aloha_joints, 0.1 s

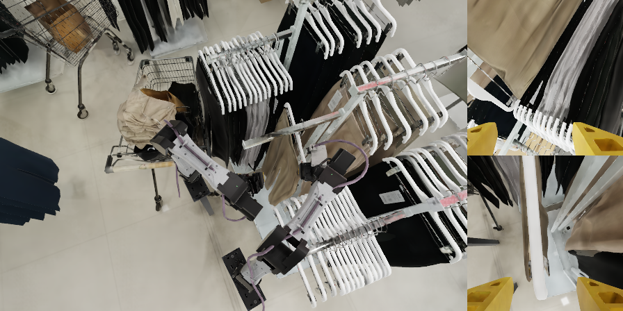R joints 22 112 102 -56 -20 -41, 410 -8 1219, 23 46 -86, 92 -40 3, 46. L joints -67 81 63 -73 -44 47, 197 67 1216, 63 29 -72, -74 49 -46, 53. Camera 11 -132 2122, 17 32 -93, 88 -48 0
[-1.172, 1.416, 1.097, -1.279, -0.770, 0.824, 0.57, 0.375, 1.952, 1.772, -0.979, -0.343, -0.717, 0.49]

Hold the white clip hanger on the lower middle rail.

[-1.181, 1.419, 1.088, -1.276, -0.799, 0.825, 0.58, 0.386, 1.956, 1.799, -0.960, -0.360, -0.717, 0.48]
